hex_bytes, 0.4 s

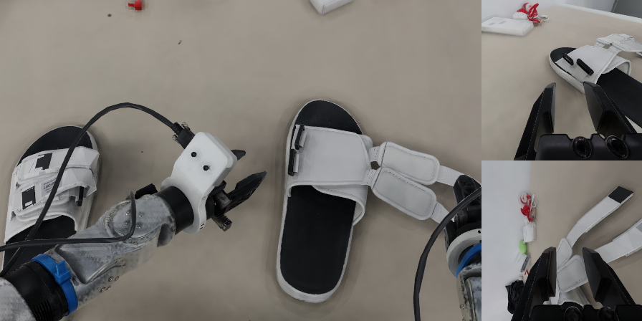R 250 576 244, 16 50 85, 21 82 -53, 32. L 11 589 287, 71 35 61, 65 -1 -76, 31. Camera 661, 0 89 45, 100 0 0

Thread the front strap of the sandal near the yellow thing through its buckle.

8048028027FB80A80A9C87F880B8027FA7FF7F69CC
